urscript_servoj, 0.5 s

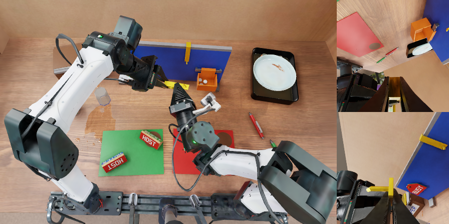R joints 51 84 23 71 35 64, 308 -29 253, 96 25 15, 22 -28 -93, 3. L joints -21 100 95 -63 38 -97, 333 14 241, 5 -68 -73, 92 -25 31, 16. Camera -47 1 799, 45 0 -89, 1 -100 1
servoj([0.8967, 1.4655, 0.4095, 1.2449, 0.6162, 1.1170]) # right
rq_move(246) # right
servoj([-0.3686, 1.7520, 1.6629, -1.0978, 0.6571, -1.6904]) # left
rq_move(213) # left

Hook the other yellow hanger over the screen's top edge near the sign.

servoj([0.8941, 1.4707, 0.4078, 1.2593, 0.6137, 1.1176]) # right
rq_move(185) # right
servoj([-0.3687, 1.7525, 1.6675, -1.1019, 0.6571, -1.6907]) # left
rq_move(255) # left
